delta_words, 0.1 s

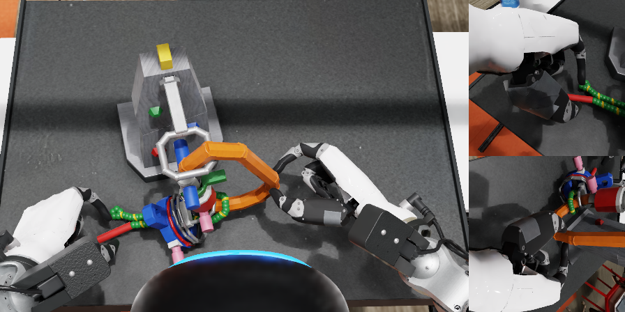R 70 748 310, -93 34 11, 10 -5 99, 17, tips 5 86 180, -5 120 178, -14 82 116, -32 84 115, -51 89 116. L -134 811 269, 62 76 20, 32 0 -95, 27, tips -3 -76 183, -12 -121 179, -21 -81 116, -38 -83 114, -56 -87 113. Camera 861, 3 91 42, 100 -3 0

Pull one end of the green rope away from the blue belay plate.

R right 0 close 17t500500500i500500500m500500500 L left 11 down 12 near 1 tipnear 1 ccw 1 tipleft 3 close 3
